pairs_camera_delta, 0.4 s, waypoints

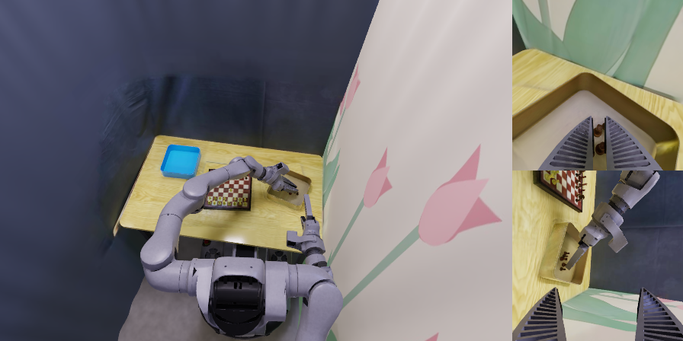R 209 160 1242, 0 -60 80, 1 -80 -60, 119. L 202 95 1499, 72 35 60, 21 71 -67, 17. Camera 1333, 3 -55 -83

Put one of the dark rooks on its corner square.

L: position x=+0 y=+2 z=+2 rotation rx=+0.2 ry=-0.5 rz=-0.5 grip=-14
